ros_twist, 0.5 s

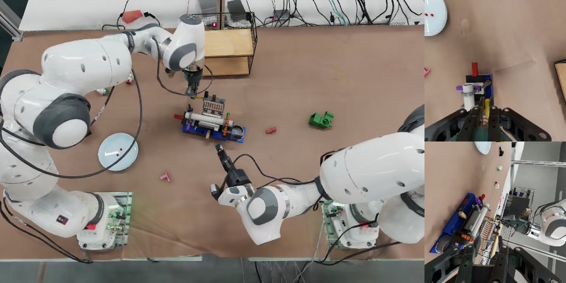R 201 17 229, 88 39 -27, 16 28 95, 35. L 470 126 169, -19 7 -98, 95 -26 -20, 10. Camera -57 34 1055, 33 2 -94, -1 -100 -2

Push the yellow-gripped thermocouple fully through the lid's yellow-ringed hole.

right_twist: {linear: {x: 0.000, y: 0.000, z: 0.000}, angular: {x: 0.00, y: 0.00, z: 0.00}}
right_gripper: {position: 0.035}
left_twist: {linear: {x: -0.004, y: -0.017, z: -0.001}, angular: {x: 0.00, y: 0.00, z: 0.00}}
left_gripper: {position: 0.000}
